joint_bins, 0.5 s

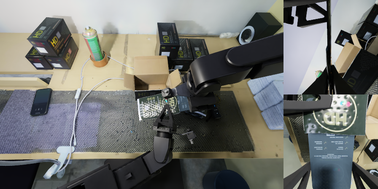R joints -86 37 119 -123 -61 1 80, 416 -170 234, 13 -24 -96, 99 8 11, 73. L joints 0 -2 -65 74 -85 45 -50, 405 -85 176, 96 -16 24, 15 -44 -88, 5. Torso joints 14. Base. Camera 218 26 624, 48 -3 -88, -3 -100 2

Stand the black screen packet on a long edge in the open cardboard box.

128 127 129 127 128 126 128 82 128 130 128 126 128 130 127 0 128 128 128 128
